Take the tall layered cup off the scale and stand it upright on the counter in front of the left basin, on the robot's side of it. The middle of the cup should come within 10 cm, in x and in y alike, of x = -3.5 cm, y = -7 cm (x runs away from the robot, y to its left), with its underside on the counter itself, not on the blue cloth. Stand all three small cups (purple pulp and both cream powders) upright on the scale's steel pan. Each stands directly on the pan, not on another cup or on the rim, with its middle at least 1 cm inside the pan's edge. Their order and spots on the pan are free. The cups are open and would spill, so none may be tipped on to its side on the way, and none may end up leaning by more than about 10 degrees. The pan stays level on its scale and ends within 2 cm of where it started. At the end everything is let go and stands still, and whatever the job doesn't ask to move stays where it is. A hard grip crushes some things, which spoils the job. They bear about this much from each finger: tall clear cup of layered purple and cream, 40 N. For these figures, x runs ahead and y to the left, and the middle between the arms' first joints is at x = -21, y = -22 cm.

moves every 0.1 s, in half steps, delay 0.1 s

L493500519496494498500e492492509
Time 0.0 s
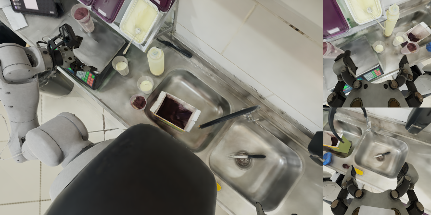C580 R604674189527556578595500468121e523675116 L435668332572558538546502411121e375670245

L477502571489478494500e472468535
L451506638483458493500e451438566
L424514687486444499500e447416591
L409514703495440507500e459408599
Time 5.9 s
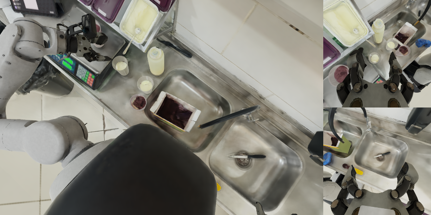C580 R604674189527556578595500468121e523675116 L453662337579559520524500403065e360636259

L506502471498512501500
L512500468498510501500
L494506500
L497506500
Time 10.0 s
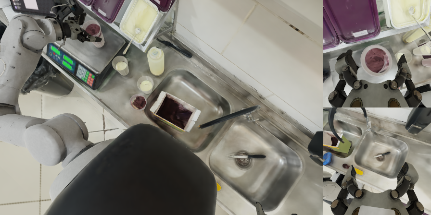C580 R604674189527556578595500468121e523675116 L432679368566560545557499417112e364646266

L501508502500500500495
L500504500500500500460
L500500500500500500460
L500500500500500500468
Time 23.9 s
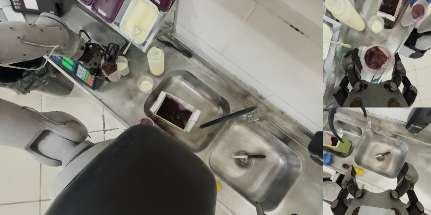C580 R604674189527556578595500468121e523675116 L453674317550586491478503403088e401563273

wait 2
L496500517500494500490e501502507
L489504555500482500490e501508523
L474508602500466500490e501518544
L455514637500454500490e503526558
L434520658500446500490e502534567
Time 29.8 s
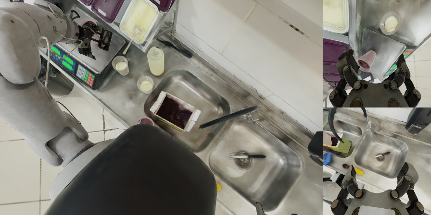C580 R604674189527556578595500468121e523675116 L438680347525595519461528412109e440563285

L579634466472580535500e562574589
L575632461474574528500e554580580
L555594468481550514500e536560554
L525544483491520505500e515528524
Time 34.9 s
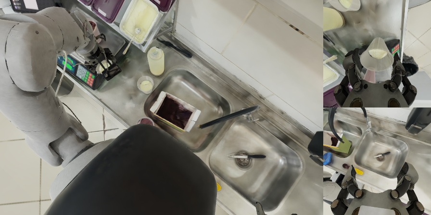C580 R604674189527556578595500468121e523675116 L440685325509599493420503440085e443561280

hold
L483486517500492500490e490498501
L441458551501472502490e470496505
L389424589504448502490e443496510
L346402597504430502490e424498510
L328398580503424500490e421500510
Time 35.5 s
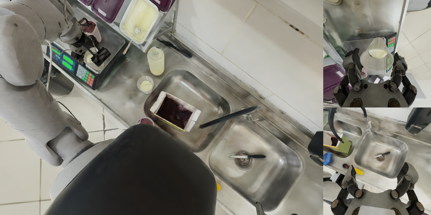C580 R604674189527556578595500468121e523675116 L421673338509599495443501418085e435560281

L343414551503432497490e431504507
L393444526503454497490e453504504
L454476511502480499490e480502501
L491494505
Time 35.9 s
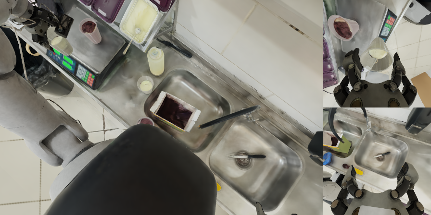C580 R604674189527556578595500468121e523675116 L400661344511599500474503404085e425561283

hold
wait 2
L498524528e495516528
L494578585500492503490e483558587
L483628615500484503490e469598623
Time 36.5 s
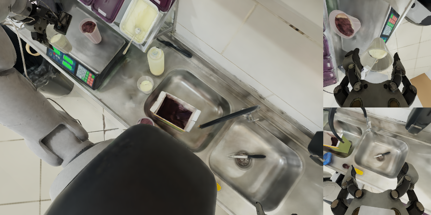C580 R604674189527556578595500468121e523675116 L399666352511599501477503403085e423566289

L480620589499486498490e470592600
L483564536497494500490e484550548
L494516508
hold
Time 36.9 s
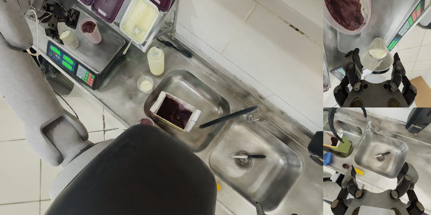C580 R604674189527556578595500468121e523675116 L396681363511599501483503402085e420577302

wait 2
L501508502
L501516502
L501518502
L500514500
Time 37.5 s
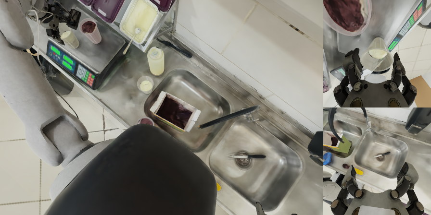C580 R604674189527556578595500468121e523675116 L396683363511599501483502402085e420578303

L501510502e515506508
L501506502502500499525e514504507
L496502498501500502525
L497502497500498500521
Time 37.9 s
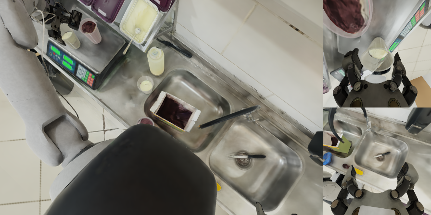C580 R604674189527556578595500468121e523675116 L397685363511599501483503402105e421579304

L499502498500500500505
hold
hold
hold
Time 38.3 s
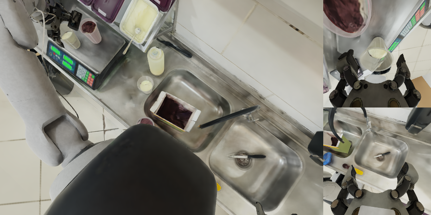C580 R604674189527556578595500468121e523675116 L397685363511599501483503402109e421578304

L502490499
L504478499
L507470499
L507468499
L507468499
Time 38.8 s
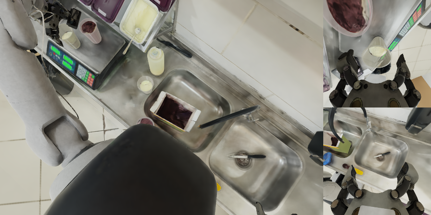C580 R604674189527556578595500468121e523675116 L398680363511599501483503402109e423577303

L504480499e523496499
L503492500e520500504
L496500498
hold
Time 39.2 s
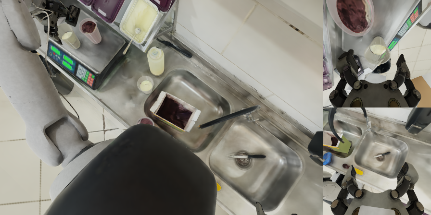C580 R604674189527556578595500468121e523675116 L398677363511599502482504402109e425575302

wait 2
L508496493498504501500e502492493
L532486475498516501500e503474473
L563472453500534500500e502448445
L583456434503552500500e496430416
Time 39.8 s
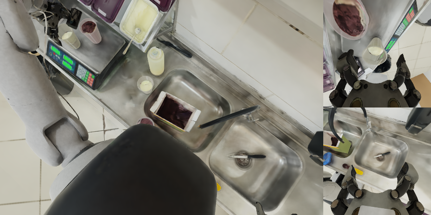C580 R604674189527556578595500468121e523675116 L403675358509600499471502404109e425570296

L589446420507564505500e489426393
L585442415512570508500e483430377
L574444417514572509500e479444372
L555452426515566511500e477460379
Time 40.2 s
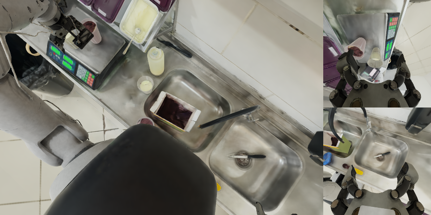C580 R604674189527556578595500468121e523675116 L417665342502600502429503429109e423559276

L538464443515552511500e479474399
L524478463511532506500e485488434
L512490484507512502500e492496470
L505496496
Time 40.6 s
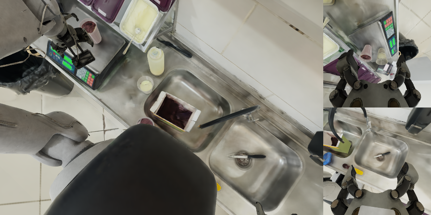C580 R604674189527556578595500468121e523675116 L421660334497600510414503449109e420554262

hold
hold
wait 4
L511502506500508503500e511500506
L540512521505524509500e541498520
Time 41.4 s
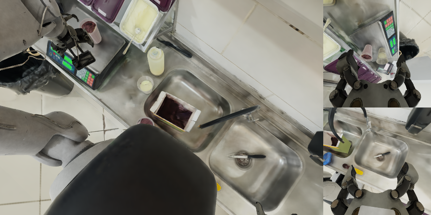C580 R604674189527556578595500468121e523675116 L422660334497599510413503450109e424554262

L584532536510546518500e583502534
L630564528508566522500e619510548
L669604496500578518500e641526555
L686642452489582512500e648546557
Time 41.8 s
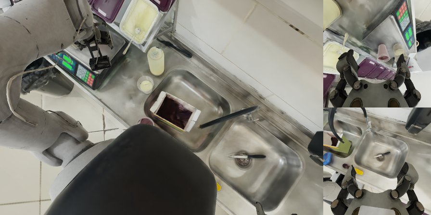C580 R604674189527556578595500468121e523675116 L447671341493598520401495490109e441557269

L681666404480580507500e641562552
L654666366473570500500e622568543
L612638360473554497500e594562529
L560588398480532499500e557542517
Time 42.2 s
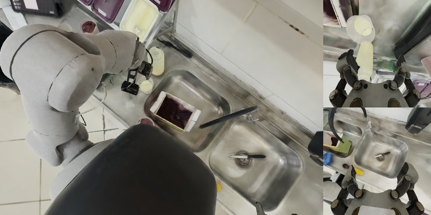C580 R604674189527556578595500468121e523675116 L479701320501600508408498539109e463566276

L522538452490512501500e523520509
L504510489
hold
hold
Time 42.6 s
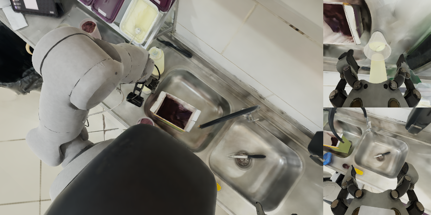C580 R604674189527556578595500468121e523675116 L482705314501600503410499544109e469571278

hold
L501512502
L501524504
L500528503
L498526501
L498522501e497514524
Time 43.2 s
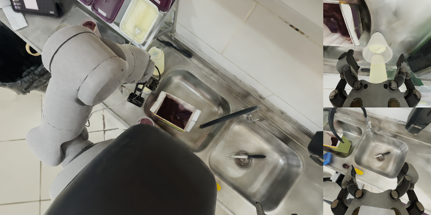C580 R604674189527556578595500468121e523675116 L482710314501600504410499544109e470573281

L500520503499500498500e496512522
L501518502
L498512501
L498510501500500500492
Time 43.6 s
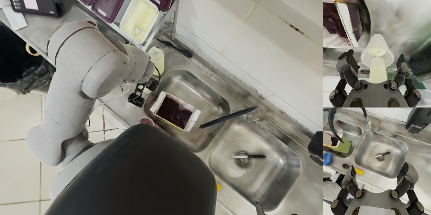C580 R604674189527556578595500468121e523675116 L482714315501600503410500544109e470576284

L500510503502500499492
L501508502500500500460
L500504500500500500461
L498500501500500500473
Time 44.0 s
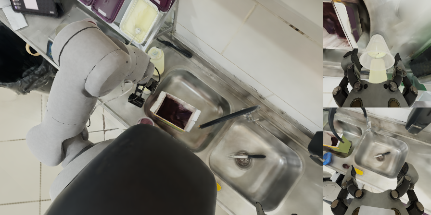C580 R604674189527556578595500468121e523675116 L482715315501600503410500544085e471577285

L498500501500500500480
L500500500500500500480
L499500498500500500480
L494488500
L494476500
L494470502
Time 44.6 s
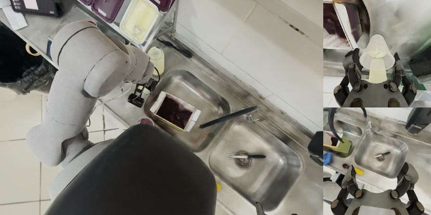C580 R604674189527556578595500468121e523675116 L481713314501600503410500544085e470575284

L495470504
L497482503
L500492503
hold
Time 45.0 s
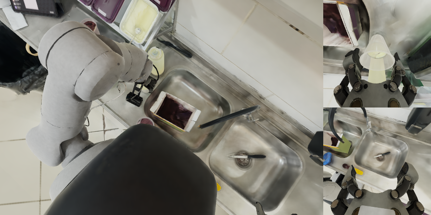C580 R604674189527556578595500468121e523675116 L481710315501600503410500544085e468572282

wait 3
L484484512e490490495
L442444531503504500490e463464479
L392402543505506503490e432438456
L363386531503502503490e413430440
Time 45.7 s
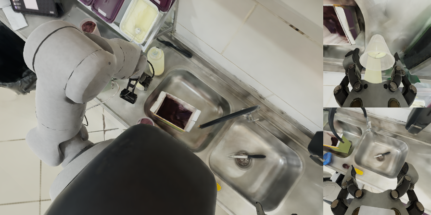C580 R604674189527556578595500468121e523675116 L470699319500600504412498548085e462567278

L371400506497500500490e413442440
L411436492e438464456
L464472495e473484478
L493492498
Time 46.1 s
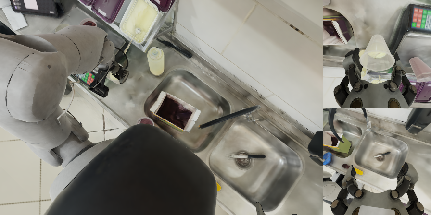C580 R604674189527556578595500468121e523675116 L451686319500600502412499548085e450558270

hold
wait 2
L493496519500496500490e492502512
L467484566502486496490e463504540
L422478615503474495490e430510566
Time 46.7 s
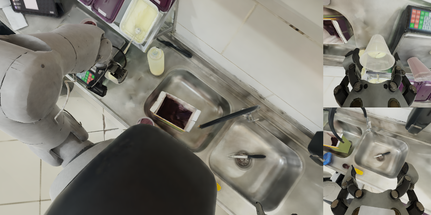C580 R604674189527556578595500468121e523675116 L449684324501600502411500545085e445559273

L373482631503466497490e412520579
L351494609501466502490e416526571
L382502565500476503490e440522547
L446504526500490503490e475510519
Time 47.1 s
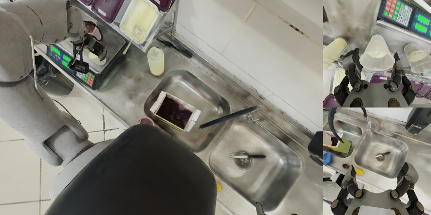C580 R604674189527556578595500468121e523675116 L424682344501600503403500526085e433561284

L490502506
L498500501
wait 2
L501510502
L501520502500498500490
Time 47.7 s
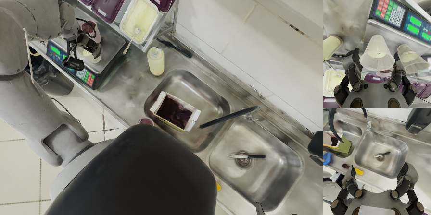C580 R604674189527556578595500468121e523675116 L422683345500600504403499525085e430563286

L501520502
L500514500
L501506502502500499526
L501502502502500499526
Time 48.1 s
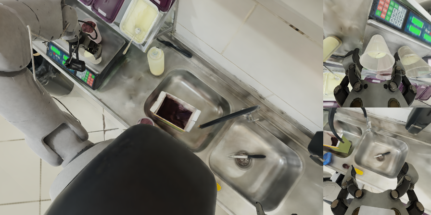C580 R604674189527556578595500468121e523675116 L422686345500600504403499525088e430564288

L500502500500500500521
hold
hold
hold
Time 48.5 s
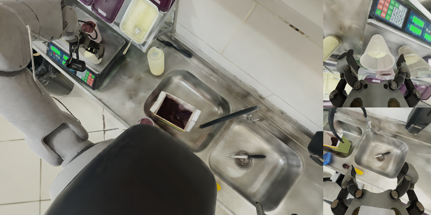C580 R604674189527556578595500468121e523675116 L422686345501600504403500525109e430563287

hold
L499488496
L498478491
L496470490
L496470490
L498470491
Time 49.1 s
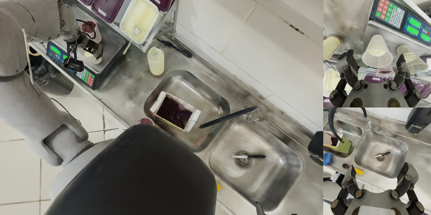C580 R604674189527556578595500468121e523675116 L422681343500600503403499525109e430561284

L499476493
L498476491
L498474489
L499470490
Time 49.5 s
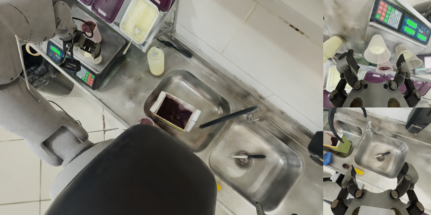C580 R604674189527556578595500468121e523675116 L421676341500600503403499525109e430559280

L499470490
L498470491
L498478491
L499488496
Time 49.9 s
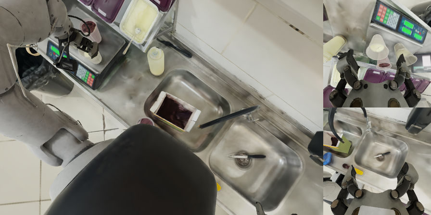C580 R604674189527556578595500468121e523675116 L421671340500600504403499525109e430557276

hold
hold
hold
hold
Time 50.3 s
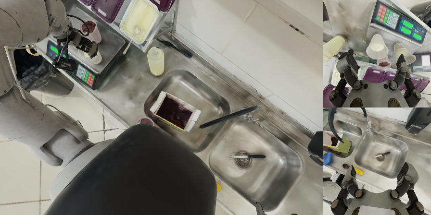C580 R604674189527556578595500468121e523675116 L421671339500600504403499525109e430557275

hold
hold
hold
hold
